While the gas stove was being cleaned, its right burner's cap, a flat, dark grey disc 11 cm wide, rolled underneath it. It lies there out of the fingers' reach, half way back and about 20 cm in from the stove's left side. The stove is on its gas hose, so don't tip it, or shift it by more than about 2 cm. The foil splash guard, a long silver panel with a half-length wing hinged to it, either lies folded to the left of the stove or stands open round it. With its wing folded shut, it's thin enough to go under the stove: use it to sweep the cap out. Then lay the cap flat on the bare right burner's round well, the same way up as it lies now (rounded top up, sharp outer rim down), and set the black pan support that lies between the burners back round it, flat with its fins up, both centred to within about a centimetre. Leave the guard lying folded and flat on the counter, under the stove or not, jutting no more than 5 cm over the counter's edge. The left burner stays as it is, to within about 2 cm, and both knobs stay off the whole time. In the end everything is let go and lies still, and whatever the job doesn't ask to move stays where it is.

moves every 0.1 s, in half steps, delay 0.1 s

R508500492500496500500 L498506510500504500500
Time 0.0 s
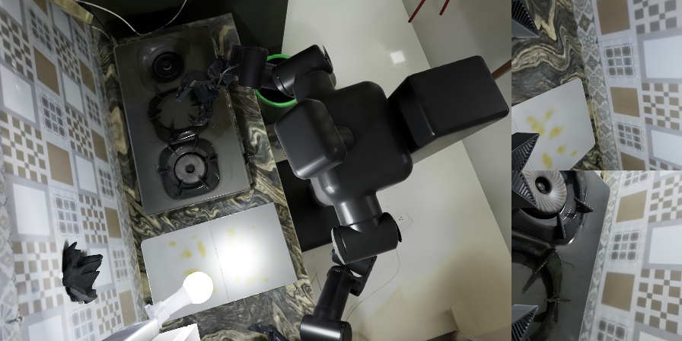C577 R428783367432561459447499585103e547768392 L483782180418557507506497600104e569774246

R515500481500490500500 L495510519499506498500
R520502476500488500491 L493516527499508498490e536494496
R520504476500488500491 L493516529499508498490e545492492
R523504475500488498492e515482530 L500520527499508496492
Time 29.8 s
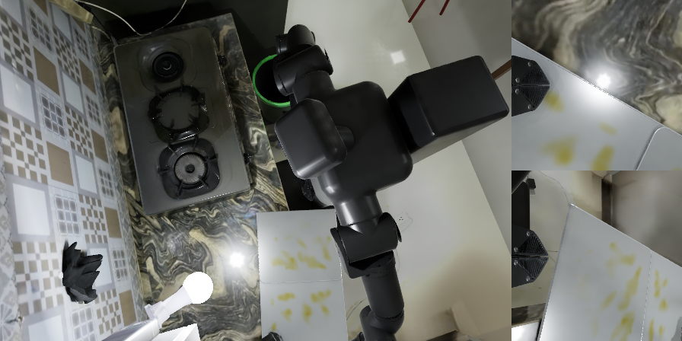C577 R551842302522568430405500470000e531753420 L510848171482594529585500552000e576744200

L501508494
L500504498
hold
hold
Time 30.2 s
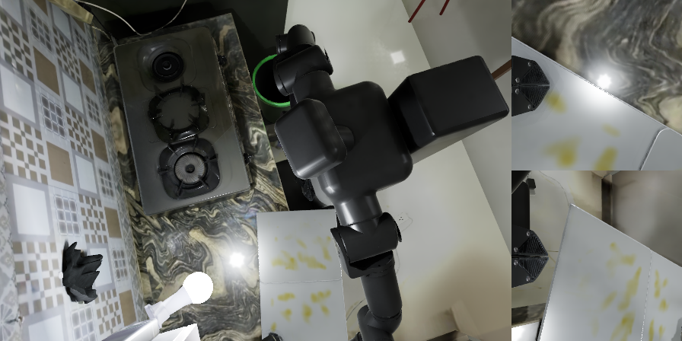C577 R551842302522568430405500470000e531753420 L510849170482594529585500552000e575745200

hold
L502504500
L502508500
L500512502
L501514504
L502514519
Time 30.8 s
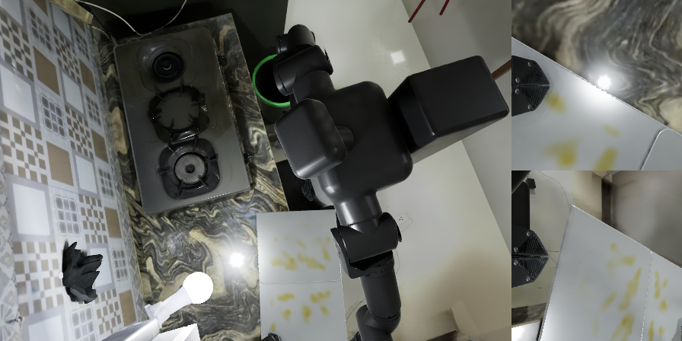C577 R551842302522568430405500470000e531753420 L510849170482594529585501552000e574745200

L503514532502498500500
L505512540
L510514544505500497500
L512514536505500497500
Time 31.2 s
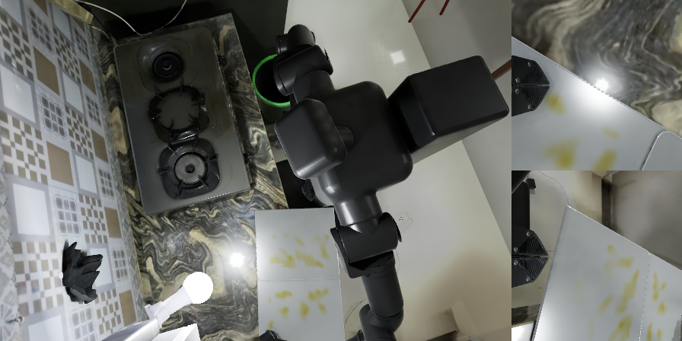C577 R551842302522568430405500470000e531753420 L507849173480594528585502553000e577745201

L512514536505500497500
L511514540506500499500
L510514544506500499500
L512514544
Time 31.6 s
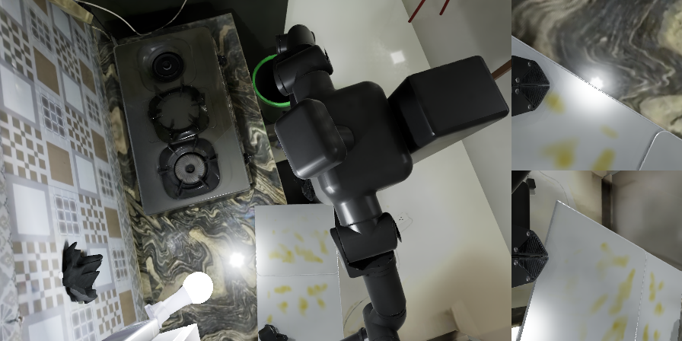C577 R551842302522568430405500470000e531753420 L506849178478593530585503553000e579746202

L512516546505498497500
L513516538505500497500
L514514536505500497500
L513514540505498497500
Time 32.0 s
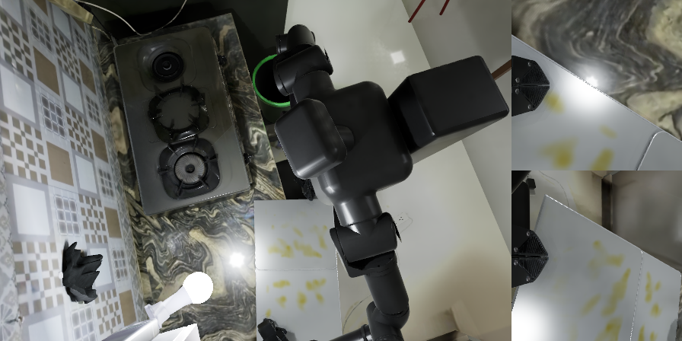C577 R551842302522568430405500470000e531753420 L505849183477592531584503554000e582746203

L512514544507498498500
L514514545507500498500
L514514543
L514512534
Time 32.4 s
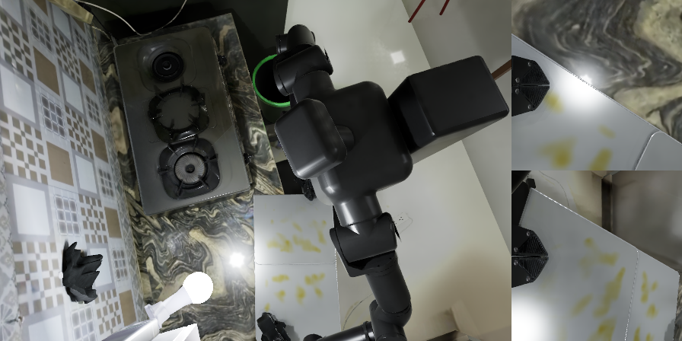C577 R551842302522568430405500470000e531753420 L504849189476591533584503554000e584747204

L514512534505498497500
L513514538e514514518
L512514542505500497500
L512516544507500498500
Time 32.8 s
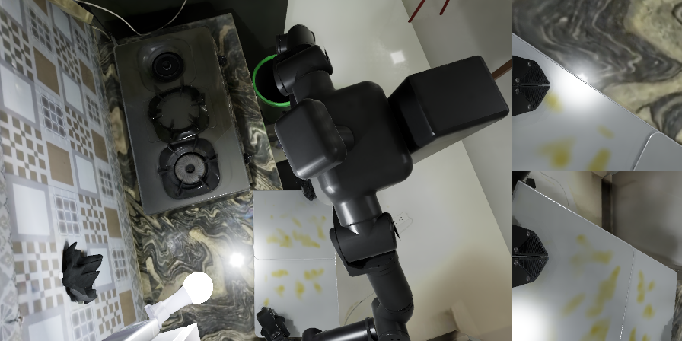C577 R551842302522568430405500470000e531753420 L503849194475591534584503555000e586748206

L512516542505498497500
L514514536
L518514537505500497500
L518514537507500498500
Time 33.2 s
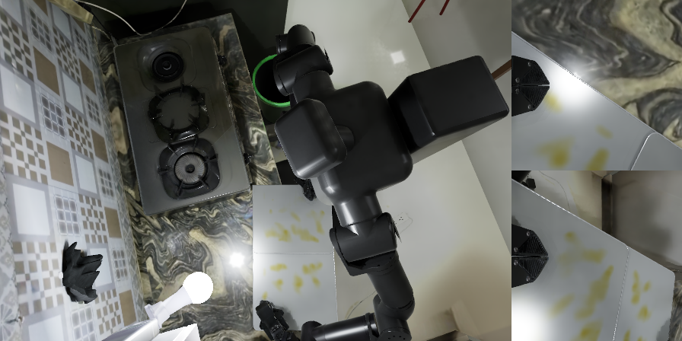C577 R551842302522568430405500470000e531753420 L502849200474590535583503555000e587749208

L517514541507500498500
L516514543505500497500
L517514539505500497500
L518514535
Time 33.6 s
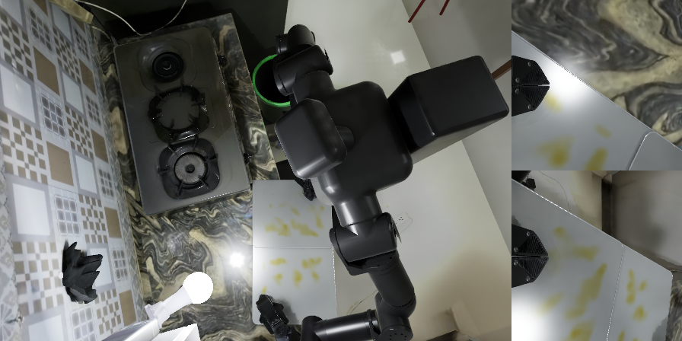C577 R551842302522568430405500470000e531753420 L502849206472589537583503555000e589750210

L519514533505500497500
L519514531
L518514527
L519514525505498497500
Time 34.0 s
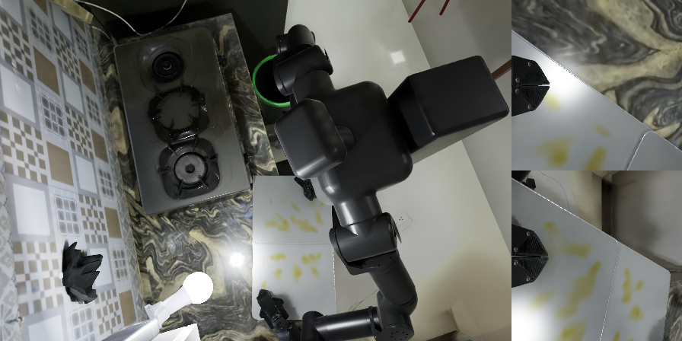C577 R551842302522568430405500470000e531753420 L501849210471588539583503555000e590750211

L519514525
L519514525503500495500
L519514523503500495500
L517514523
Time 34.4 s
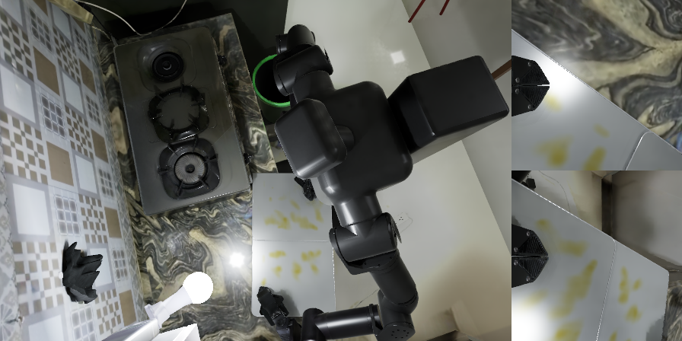C577 R551842302522568430405500470000e531753420 L501849213470587540583503556000e591751212

L518516521
L518516521
L520514521503500497500
L520514521
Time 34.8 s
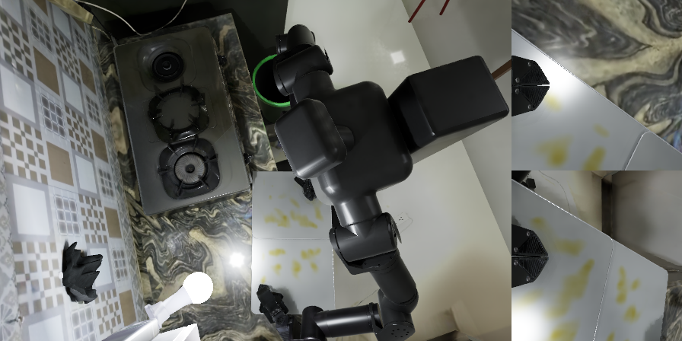C577 R551842302522568430405500470000e531753420 L501849215470587540583503556000e592751213

L520516521505500495500
L520516521505500495500
L520516521
L520516521
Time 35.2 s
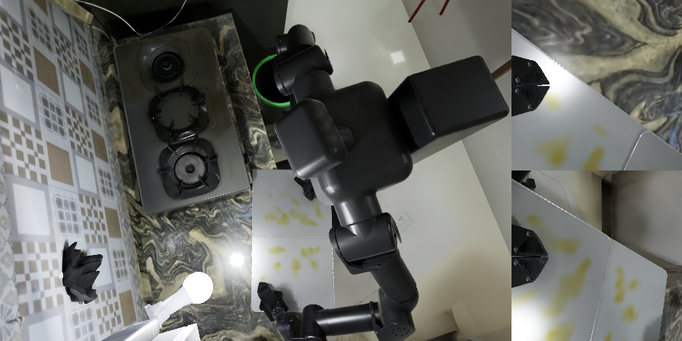C577 R551842302522568430405500470000e531753420 L501849217469586541583503556000e592751213

L519514523
L520514519
L521516513e507506512
L520516511
